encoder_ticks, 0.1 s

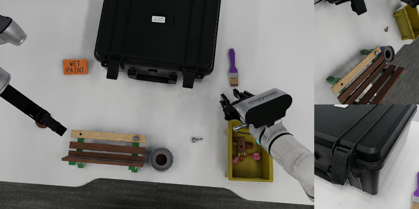R joints 30 91 -164 -71 -33 18 107, 410 -147 61, 60 36 -71, 48 -88 -3, 28. L joints -49 -83 111 29 -101 -103 39, 275 214 207, -33 -61 -72, -34 -63 69, 22. Camera 156 3 975, 23 2 -97, 10 -99 0
2390,3088,186,1238,1676,2251,3269,28,1495,1106,3310,2374,901,876,2494,22

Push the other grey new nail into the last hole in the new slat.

2405,3125,188,1258,1738,2315,3246,28,1495,1106,3310,2374,901,876,2494,22
